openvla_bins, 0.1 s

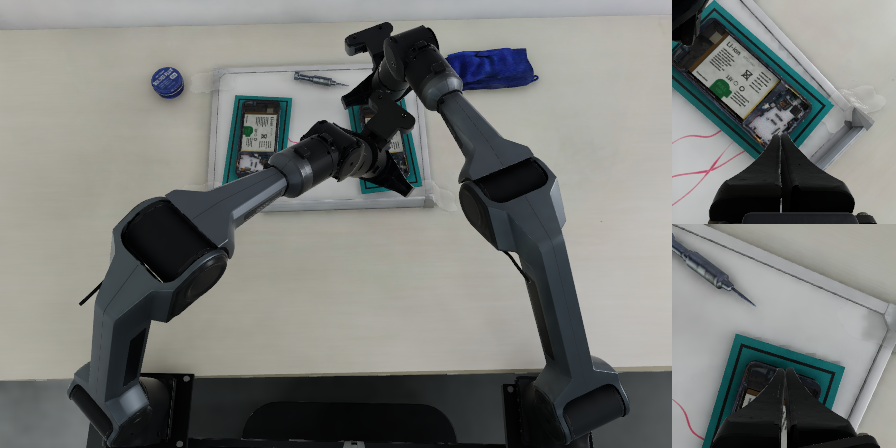R 80 -231 941, -11 6 99, 92 -38 12, 0. L 75 -101 862, 32 -1 95, 73 64 -24, 0. Camera 847, -1 -33 -94

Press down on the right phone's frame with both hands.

128 128 128 128 128 128 0 129 129 130 128 128 129 0
